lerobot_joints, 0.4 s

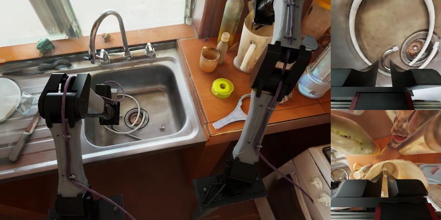R joints -26 131 143 -63 -9 -10, 497 -454 377, 62 -13 -78, -23 -97 -2, 12. L joints -11 135 61 10 0 0, 399 154 17, 43 -8 -90, -20 -98 -1, 35. Camera -116 13 907, 51 -11 -85, -20 -98 0
{"right_j1.pos": -26.3, "right_j2.pos": 131.0, "right_j3.pos": 142.5, "right_j4.pos": -63.1, "right_j5.pos": -8.9, "right_j6.pos": -9.7, "right_grip.pos": 14, "left_j1.pos": -11.0, "left_j2.pos": 134.7, "left_j3.pos": 60.9, "left_j4.pos": 10.0, "left_j5.pos": -0.1, "left_j6.pos": 0.4, "left_grip.pos": 40}

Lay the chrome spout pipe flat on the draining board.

{"right_j1.pos": -26.7, "right_j2.pos": 130.0, "right_j3.pos": 140.2, "right_j4.pos": -62.2, "right_j5.pos": -7.1, "right_j6.pos": -8.3, "right_grip.pos": 0, "left_j1.pos": -10.5, "left_j2.pos": 136.3, "left_j3.pos": 62.3, "left_j4.pos": 10.5, "left_j5.pos": 0.5, "left_j6.pos": 1.1, "left_grip.pos": 40}
